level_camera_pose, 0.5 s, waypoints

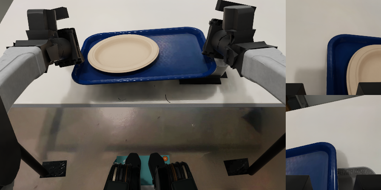R 194 510 549, -5 48 88, 98 19 -4, 16. L -207 534 525, 12 62 78, 98 -22 3, 17. Camera 625, -1 81 59, 100 1 0
R549628387495548588598519496016 L448633381512562578598478503017

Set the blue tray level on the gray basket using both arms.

R570620390493540591598521499000 L469622387512553584597476502000
